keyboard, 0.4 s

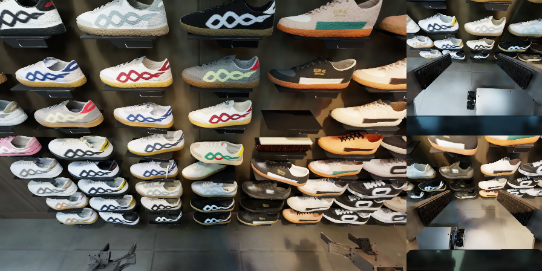R 492 754 297, 0 68 73, 100 1 -1, 92. L -301 790 274, -2 67 74, 100 0 3, 91. Base. Camera 810, 0 66 75, 100 0 0

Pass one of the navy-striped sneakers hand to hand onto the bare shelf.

L> d58 r60 w69 i5 q2 x16
